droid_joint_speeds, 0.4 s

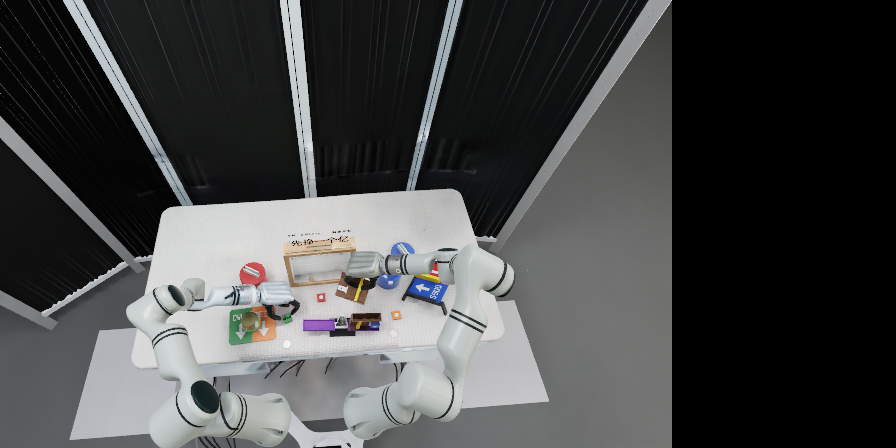R joints 74 -52 -12 -88 -123 51 39, 351 -133 164, -45 12 -88, 34 94 -4, 7, tips -13 100 101, -31 110 130, -29 87 77, -41 86 60, -60 81 54. L joints -64 -84 14 -59 123 58 -43, 326 107 38, -61 -21 -76, 33 -94 0, 33, tips 17 93 114, 42 120 139, 36 84 80, 49 85 63, 64 81 53. Camera -121 -46 1233, 55 -2 -83, -6 -100 -1

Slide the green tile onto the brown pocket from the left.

[0.00, 0.00, 0.00, 0.00, 0.00, 0.00, 0.00, 1.00, 0.000, 0.000, 0.000, 0.000, 0.000, 0.000, 0.000, 0.000, 0.000, 0.000, 0.000, 0.000, 0.000, 0.000, 0.000, 0.05, -0.15, 0.01, 0.19, 0.03, 0.04, -0.01, 0.63, 0.001, -0.001, 0.002, 0.000, 0.000, 0.000, 0.000, 0.000, 0.000, 0.000, 0.000, 0.000, 0.000, 0.000, 0.000]
